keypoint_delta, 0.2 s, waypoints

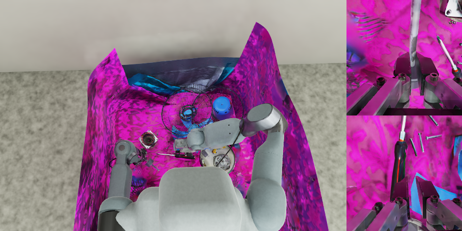R 62 1506 288, -16 99 2, -6 -3 100, 11. L -151 1490 239, 21 98 3, 64 -16 76, 8. Camera 1583, 0 95 31, 100 0 0

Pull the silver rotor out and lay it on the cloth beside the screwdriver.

R471520512507500501498500491 L488539508515496456530488463
